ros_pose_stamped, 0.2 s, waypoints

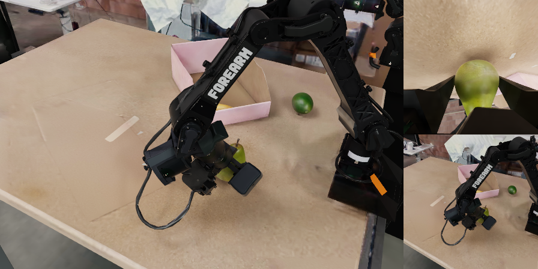R 246 109 41, -4 -61 -79, 95 -27 15, 72. Camera 37 638 579, 37 -69 -63, -87 -49 3
pose: {position: {x: 0.2459, y: 0.1092, z: 0.0410}, orientation: {x: 0.769, y: 0.553, z: -0.204, w: 0.247}}
gripper: {position: 0.0718}

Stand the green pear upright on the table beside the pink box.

pose: {position: {x: 0.2462, y: 0.1094, z: 0.0390}, orientation: {x: 0.768, y: 0.554, z: -0.206, w: 0.247}}
gripper: {position: 0.0308}
